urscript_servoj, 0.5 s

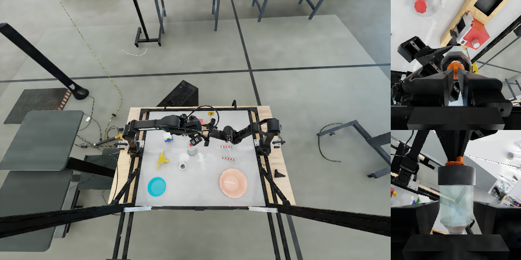R joints -9 103 35 73 7 148, 96 -1 200, 28 96 7, 81 -27 52, 48. L joints 0 110 115 -73 -23 -25, 65 29 258, 40 -35 -85, 83 53 17, 6. Camera -295 0 1026, 42 2 -91, 0 -100 -3
servoj([-0.1558, 1.7946, 0.6026, 1.2810, 0.1157, 2.5868]) # right
rq_move(100) # right
servoj([0.0072, 1.9222, 2.0056, -1.2797, -0.4094, -0.4446]) # left
rq_move(236) # left

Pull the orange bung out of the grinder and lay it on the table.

servoj([-0.1558, 1.7962, 0.6026, 1.2824, 0.1157, 2.5868]) # right
rq_move(235) # right
servoj([-0.0183, 1.9640, 2.1989, -1.4436, -0.3944, -0.4582]) # left
rq_move(255) # left
